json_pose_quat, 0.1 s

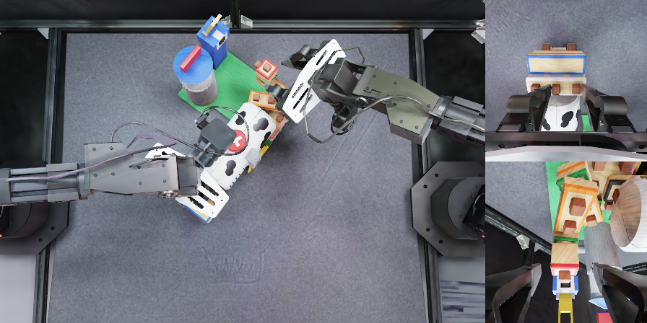R 253 -75 159, 36 51 -78, -81 58 1, 52. L 42 88 137, -1 -3 -100, 60 80 -2, 45. Camera 2 -9 844, 12 0 -99, 0 -100 0
{"right": {"position": [0.253, -0.075, 0.159], "rotation": [0.291, -0.429, 0.841, 0.153], "gripper": 0.052}, "left": {"position": [0.042, 0.088, 0.137], "rotation": [0.001, 0.314, 0.949, -0.013], "gripper": 0.045}}

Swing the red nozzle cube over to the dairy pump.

{"right": {"position": [0.259, -0.069, 0.157], "rotation": [0.297, -0.428, 0.839, 0.156], "gripper": 0.054}, "left": {"position": [0.043, 0.091, 0.136], "rotation": [0.000, 0.307, 0.952, -0.006], "gripper": 0.000}}
